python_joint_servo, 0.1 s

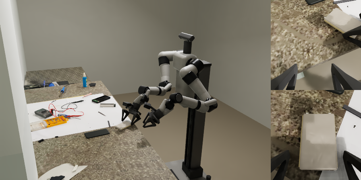R joints 7 -35 -37 -83 -23 63 5, 558 215 24, 60 34 -73, 49 -87 -1, 84. L joints 24 41 39 -137 26 59 -38, 486 352 62, 73 -25 -64, -33 -94 0, 52. Torso joints 680. Base. Camera 975 1690 807, -29 -89 -34, -95 30 0
right.servo_j([0.130, -0.615, -0.649, -1.449, -0.404, 1.100, 0.085])
right.gripper.move(0.084)
left.servo_j([0.420, 0.724, 0.674, -2.395, 0.455, 1.023, -0.664])
left.gripper.move(0.052)
torso.move(0.680)
base.move(0.000, 0.000, 0.000)

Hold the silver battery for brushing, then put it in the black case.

right.servo_j([0.132, -0.610, -0.645, -1.440, -0.405, 1.090, 0.079])
right.gripper.move(0.076)
left.servo_j([0.421, 0.736, 0.674, -2.395, 0.482, 1.023, -0.647])
